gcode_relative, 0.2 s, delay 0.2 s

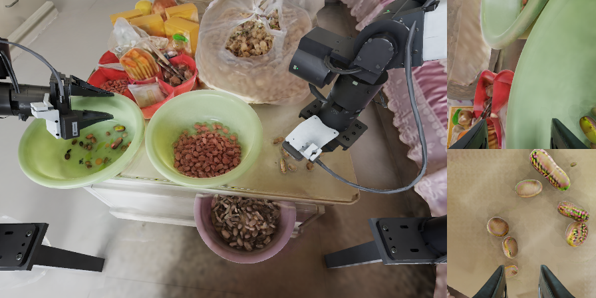R 180 -223 49, 1 0 -100, 77 64 0, 25. L 260 218 92, 30 -85 -43, -50 24 -83, 46. Camera -68 -20 437, 53 -2 -85, -2 -100 1

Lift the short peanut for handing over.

T1 G91 G1 X0.4 Y0.1 Z0.6 A0.0 B0.0 C0.0 S23.9
T2 G91 G1 X0.2 Y-0.3 Z0.4 A-0.1 B-0.1 C-0.1 S47.1
